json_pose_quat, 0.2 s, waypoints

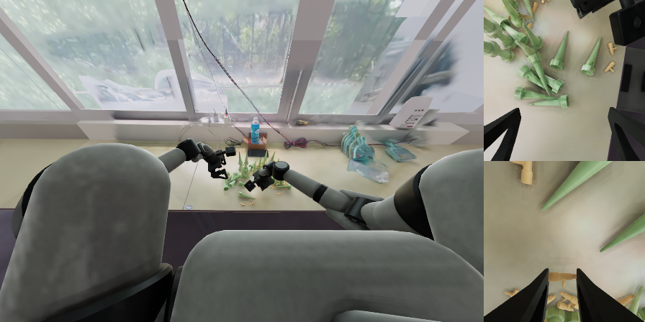R 489 -53 43, 1 1 -100, 81 58 1, 27. L 502 140 174, 9 -46 -88, -98 -17 -2, 89. Base. Camera 66 57 683, 70 0 -71, 0 -100 0
{"right": {"position": [0.489, -0.053, 0.043], "rotation": [0.001, 0.457, 0.890, 0.007], "gripper": 0.027}, "left": {"position": [0.502, 0.140, 0.174], "rotation": [0.150, 0.742, -0.625, 0.190], "gripper": 0.089}, "base": [0.000, 0.000, 0.000]}

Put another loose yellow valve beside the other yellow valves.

{"right": {"position": [0.488, -0.056, 0.039], "rotation": [-0.001, 0.460, 0.888, 0.003], "gripper": 0.022}, "left": {"position": [0.500, 0.142, 0.170], "rotation": [0.152, 0.745, -0.623, 0.186]}}
